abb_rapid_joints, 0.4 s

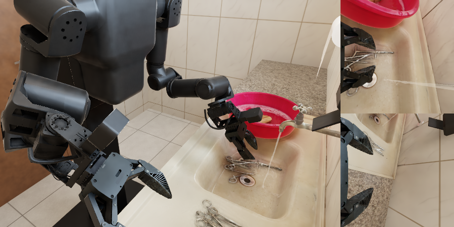R joints 19 -7 -28 -152 16 72 57, 372 -335 306, 77 22 -60, 25 -97 -2, 95. L joints 4 3 -9 -116 11 71 30, 436 236 88, 57 27 -77, 8 -96 -27, 51. Camera 496 -549 675, -44 75 -49, 86 50 0
T_ROB_R: MoveAbsJ [19.5,-7.0,-27.9,-152.5,16.3,71.8,57.3], vmax, fine, tool0;
T_ROB_R: g_MoveTo 94.6;
T_ROB_L: MoveAbsJ [4.2,3.5,-9.3,-115.6,10.5,71.1,29.9], vmax, fine, tool0;
T_ROB_L: g_MoveTo 51.1;

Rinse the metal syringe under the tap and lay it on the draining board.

T_ROB_L: MoveAbsJ [2.3,7.1,-9.7,-111.2,18.6,68.6,34.8], vmax, fine, tool0;
T_ROB_L: g_MoveTo 50.2;
